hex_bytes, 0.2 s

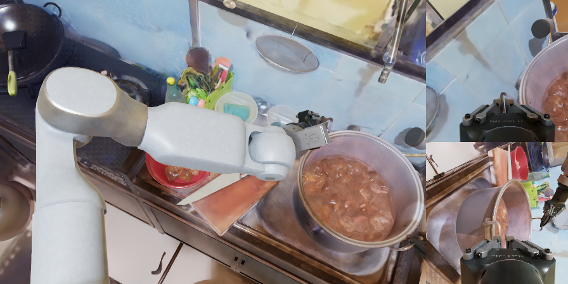R 430 771 137, -49 55 67, -22 -83 52, 9. L 286 780 441, 61 56 56, 32 47 -82, 8. Camera 1007, 0 90 44, 100 0 0

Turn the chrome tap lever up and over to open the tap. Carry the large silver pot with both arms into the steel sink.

8177278628C57A387CFFF7A389B8CC7A982D839FFF
